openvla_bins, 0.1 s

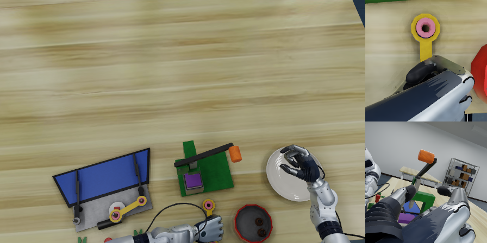R 263 98 788, -97 -11 -21, 9 -99 13, 27, tips 12 74 136, 13 114 135, -1 78 86, -15 79 84, -29 84 78. L 92 343 962, 7 18 98, 99 -10 -5, 15, tips -4 85 130, -7 113 131, 4 82 83, 18 84 81, 32 88 73. Camera 1030, -2 -43 -90

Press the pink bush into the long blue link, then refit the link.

120 121 118 125 126 122 82 128 128 128 128 128 128 128 128 128 128 128 128 128 128 128 128 124 122 127 128 128 0 128 128 128 128 128 128 128 128 128 128 128 128 128 128 128
